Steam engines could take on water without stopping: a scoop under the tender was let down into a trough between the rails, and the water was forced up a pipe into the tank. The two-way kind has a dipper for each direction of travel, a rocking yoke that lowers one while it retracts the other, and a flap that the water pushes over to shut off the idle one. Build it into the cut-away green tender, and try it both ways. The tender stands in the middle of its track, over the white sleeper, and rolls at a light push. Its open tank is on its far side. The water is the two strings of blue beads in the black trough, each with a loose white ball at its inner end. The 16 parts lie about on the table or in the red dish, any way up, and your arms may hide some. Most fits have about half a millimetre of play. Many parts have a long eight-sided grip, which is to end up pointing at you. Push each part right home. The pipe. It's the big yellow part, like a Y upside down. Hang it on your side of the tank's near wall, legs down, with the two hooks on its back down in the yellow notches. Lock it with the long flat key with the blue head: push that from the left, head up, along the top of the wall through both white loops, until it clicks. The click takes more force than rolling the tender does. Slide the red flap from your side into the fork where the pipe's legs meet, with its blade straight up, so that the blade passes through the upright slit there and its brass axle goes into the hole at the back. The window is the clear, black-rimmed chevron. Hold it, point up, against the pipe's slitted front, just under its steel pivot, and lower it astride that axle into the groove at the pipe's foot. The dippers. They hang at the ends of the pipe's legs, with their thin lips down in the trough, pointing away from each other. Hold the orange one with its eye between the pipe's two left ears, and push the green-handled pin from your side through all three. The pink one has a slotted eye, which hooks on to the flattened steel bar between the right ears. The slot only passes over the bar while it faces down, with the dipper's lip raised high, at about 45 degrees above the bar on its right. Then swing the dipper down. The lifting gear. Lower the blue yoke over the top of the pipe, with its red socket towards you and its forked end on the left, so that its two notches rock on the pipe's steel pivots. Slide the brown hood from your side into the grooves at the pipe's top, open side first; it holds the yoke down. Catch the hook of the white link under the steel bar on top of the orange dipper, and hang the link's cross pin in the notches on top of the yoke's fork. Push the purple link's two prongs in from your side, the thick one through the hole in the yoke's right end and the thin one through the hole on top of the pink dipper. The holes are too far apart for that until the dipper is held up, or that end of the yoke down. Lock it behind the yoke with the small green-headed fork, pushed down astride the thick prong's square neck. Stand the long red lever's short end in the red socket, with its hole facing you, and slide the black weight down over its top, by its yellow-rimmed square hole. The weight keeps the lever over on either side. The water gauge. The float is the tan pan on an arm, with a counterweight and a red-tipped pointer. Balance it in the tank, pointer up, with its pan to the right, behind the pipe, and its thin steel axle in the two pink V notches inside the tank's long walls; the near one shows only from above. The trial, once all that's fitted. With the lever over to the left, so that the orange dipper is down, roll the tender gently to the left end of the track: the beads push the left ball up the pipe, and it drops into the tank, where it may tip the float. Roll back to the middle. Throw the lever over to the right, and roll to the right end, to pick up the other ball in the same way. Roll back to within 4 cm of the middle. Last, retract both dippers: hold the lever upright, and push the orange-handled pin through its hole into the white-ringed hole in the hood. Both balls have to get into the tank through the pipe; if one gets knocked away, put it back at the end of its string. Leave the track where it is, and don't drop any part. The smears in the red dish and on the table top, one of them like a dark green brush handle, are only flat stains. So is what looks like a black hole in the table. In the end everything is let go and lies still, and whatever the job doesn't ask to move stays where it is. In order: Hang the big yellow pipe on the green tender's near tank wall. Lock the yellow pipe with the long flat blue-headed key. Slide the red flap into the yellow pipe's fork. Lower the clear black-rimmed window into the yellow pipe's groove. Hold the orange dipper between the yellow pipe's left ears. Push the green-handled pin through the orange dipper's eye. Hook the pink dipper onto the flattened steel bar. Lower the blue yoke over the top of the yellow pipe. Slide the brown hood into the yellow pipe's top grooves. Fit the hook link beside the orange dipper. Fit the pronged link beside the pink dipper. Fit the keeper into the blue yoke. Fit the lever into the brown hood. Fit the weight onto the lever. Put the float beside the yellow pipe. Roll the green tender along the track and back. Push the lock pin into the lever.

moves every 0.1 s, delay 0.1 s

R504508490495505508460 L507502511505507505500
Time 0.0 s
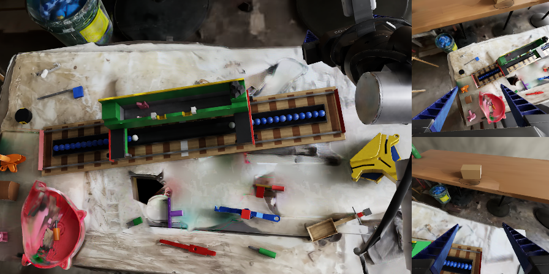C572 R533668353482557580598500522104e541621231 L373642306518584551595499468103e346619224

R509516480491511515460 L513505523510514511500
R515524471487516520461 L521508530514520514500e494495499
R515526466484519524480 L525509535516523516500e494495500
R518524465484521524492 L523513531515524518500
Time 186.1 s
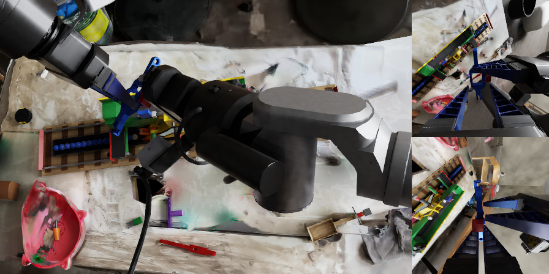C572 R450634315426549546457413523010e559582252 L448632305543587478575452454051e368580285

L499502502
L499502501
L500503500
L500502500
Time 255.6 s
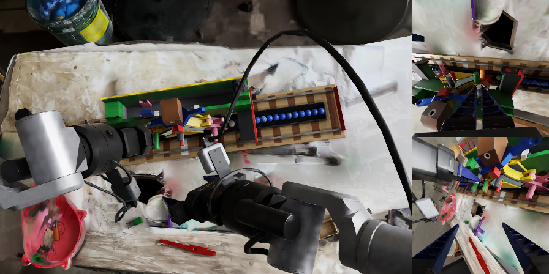C572 R455692282427559535568557546103e554607237 L435695309521593529403524493010e362617259

L500504500500500503490
L500504499499500503490
L500502499
hold
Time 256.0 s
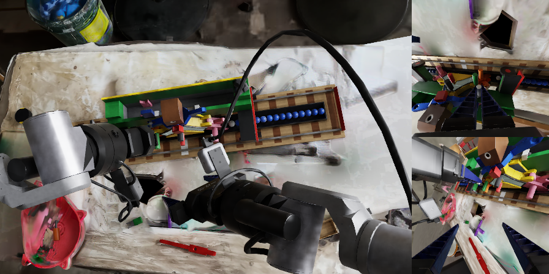C572 R455692282427559535568557546103e554607237 L435696309518594529402521493010e364618260

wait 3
L497501499
L494501499
L495501499
L495501499
L496501499
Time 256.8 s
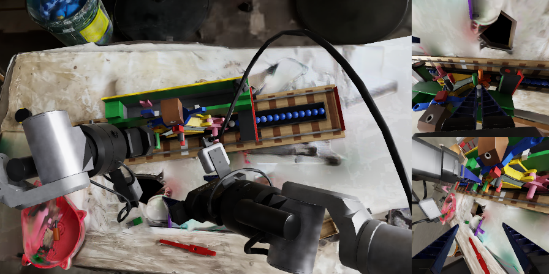C572 R455692282427559535568557546103e554607237 L435696309518594529402521493010e364617260

L496501500
L496501500
L496501500
L496501500
L496501500
L496501500
L497501500
L498501500
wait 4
L499500500500500501514
L499500500500500501508
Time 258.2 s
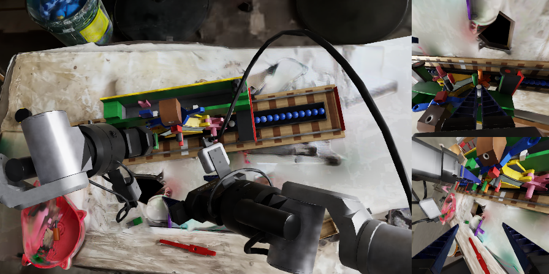C572 R455692282427559535568557546103e554607237 L434696309518594529402521493011e363617260

L500500500500500500505
L502499501
L502499501
L502499501
L500483497
L498468492
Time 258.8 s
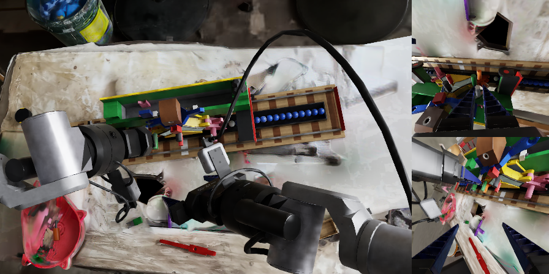C572 R455692282427559535568557546103e554607237 L433695308517594528402520492019e363617260

L507453496500507498500
L516445499498513497500
L526445509499518495540e497462534
L534450513499522493540e502459536
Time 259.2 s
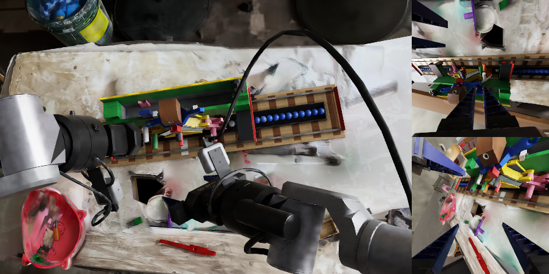C572 R455692282427559535568557546103e554607237 L437678305523595522403523504026e359609266

L537457522501523492540
L539462529503521489540
L537471537505516488538
L536478540507513487521
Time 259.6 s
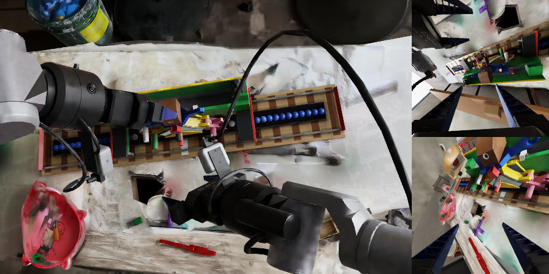C572 R455692282427559535568557546103e554607237 L452662313541590512413535535089e362598276

L529488538508509489506
L524494536508505490500
L518501527506503492500
L513505521505502495500e510503502
